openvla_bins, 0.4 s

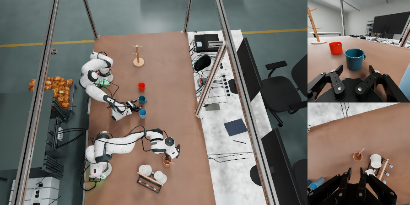R 116 435 1933, 2 44 90, -15 89 -44, 34. L -155 6 2517, 72 -44 54, 67 64 -39, 89. Camera 2271, 0 -46 -89

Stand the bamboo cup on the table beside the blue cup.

134 142 173 126 132 146 96 101 127 112 117 105 142 254
